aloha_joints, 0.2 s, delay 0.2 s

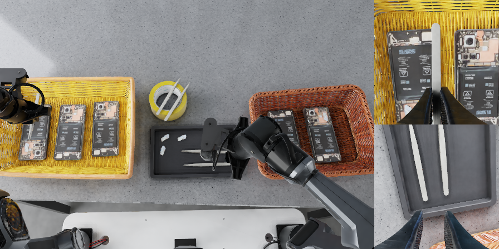R joints 40 81 -62 -1 69 -41, 210 -119 99, 12 10 -99, 98 -18 10, 20. L joints 18 92 -75 -4 69 19, 314 384 110, 20 0 -98, -2 -100 -1, 8. Camera -1 4 861, 35 -2 -94, -2 -100 1
[0.310, 1.602, -1.305, -0.069, 1.199, 0.333, 0.08, 0.702, 1.413, -1.088, -0.014, 1.196, -0.710, 0.20]

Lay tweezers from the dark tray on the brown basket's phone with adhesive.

[0.397, 1.645, -1.259, -0.085, 1.115, 0.395, 0.02, 0.819, 1.540, -1.145, -0.004, 1.165, -0.751, 0.21]
